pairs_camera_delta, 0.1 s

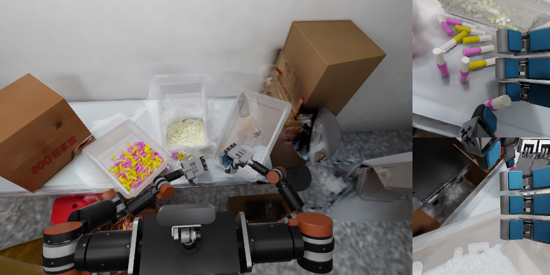R 113 182 1315, -21 74 64, 24 67 -70, 12, tips -99 -72 131, -87 -93 122, -62 -109 119, -36 -123 114. L -70 224 1423, -33 20 92, 56 -74 36, 10, tips -101 72 131, -87 96 123, -57 103 112, -30 115 103. Camera 1370, 1 -53 -84

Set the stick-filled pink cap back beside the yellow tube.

R: rotation rx=+0.0 ry=-0.1 rz=+0.1 grip=+2 index index_x=+0 index_y=+1 index_z=+0 middle middle_x=+0 middle_y=+1 middle_z=+0 ring ring_x=+0 ring_y=+1 ring_z=-1 | L: position x=-12 y=-27 z=+17 rotation rx=+0.1 ry=-2.4 rz=-3.6 grip=-1 thumb thumb_x=+0 thumb_y=+0 thumb_z=+0 index index_x=+0 index_y=+0 index_z=+0 middle middle_x=+0 middle_y=+0 middle_z=+0 ring ring_x=+0 ring_y=+0 ring_z=+0
